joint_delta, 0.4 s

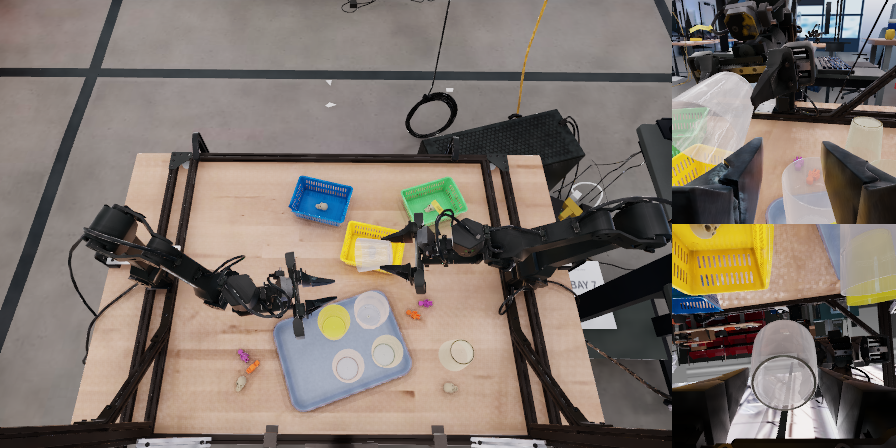R joints -1 67 20 31 2 8, 13 -101 170, 6 96 -27, -99 9 11, 64. L joints -21 99 33 65 -30 -1, -74 25 180, 16 -99 -2, -99 -16 -1, 26. Camera -302 16 1030, 41 0 -91, 0 -100 1

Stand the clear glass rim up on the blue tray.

R525563482630508479459 L500500500500500500501
